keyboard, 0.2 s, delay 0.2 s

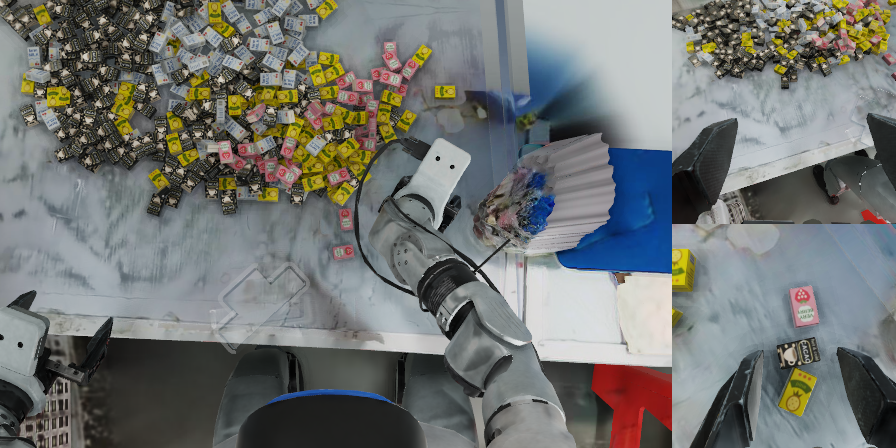R 130 1060 239, 35 82 46, 84 -5 -53, 47. L -281 879 66, 29 58 76, 94 -2 -34, 82. Camera 1076, 0 98 18, 100 0 0

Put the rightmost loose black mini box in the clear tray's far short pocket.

R> d1 e1 x1
